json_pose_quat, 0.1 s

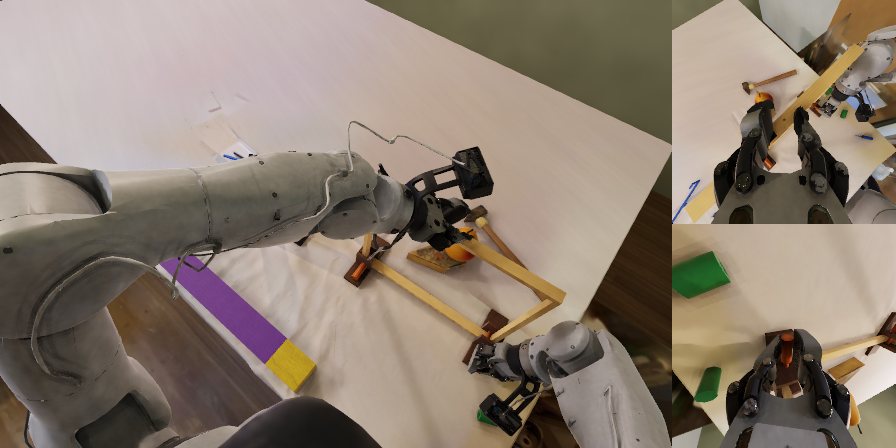R 478 -121 33, -21 35 -91, -12 92 38, 15. L 541 60 338, 63 -53 -56, -65 -76 0, 25. Camera 177 17 868, 38 33 -86, 66 -75 0
{"right": {"position": [0.478, -0.121, 0.033], "rotation": [0.092, 0.078, -0.975, -0.188], "gripper": 0.015}, "left": {"position": [0.541, 0.060, 0.338], "rotation": [0.160, 0.830, -0.305, 0.439], "gripper": 0.025}}

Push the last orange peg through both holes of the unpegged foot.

{"right": {"position": [0.487, -0.119, 0.033], "rotation": [0.091, 0.077, -0.975, -0.189], "gripper": 0.000}, "left": {"gripper": 0.026}}
